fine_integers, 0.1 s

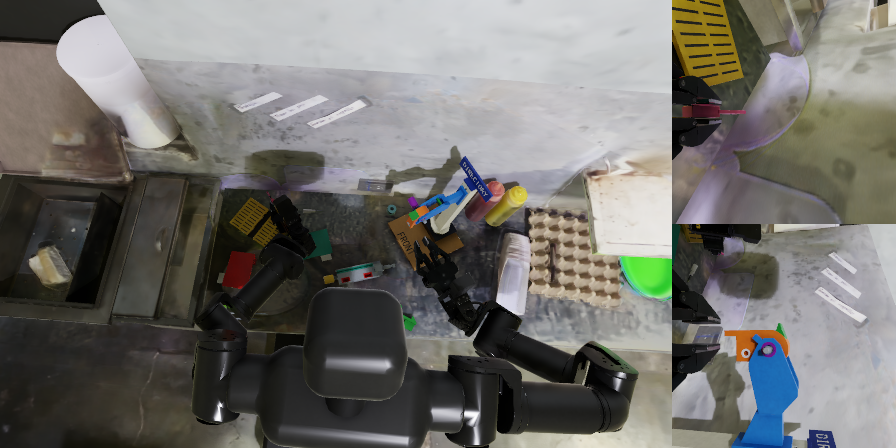R 374 -191 261, 87 50 -4, 50 -87 -1, 19. L 540 259 51, 70 55 -45, 62 -78 0, 12. Camera 37 29 1284, 34 2 -94, 8 -100 1
37388,-19073,26083,-19645,-5186,-18896,1911,53957,25934,5125,-22834,-7932,-14005,1203

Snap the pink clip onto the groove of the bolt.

37389,-19074,26083,-19646,-5186,-18893,1968,54019,25884,9364,-22851,-7925,-14098,0
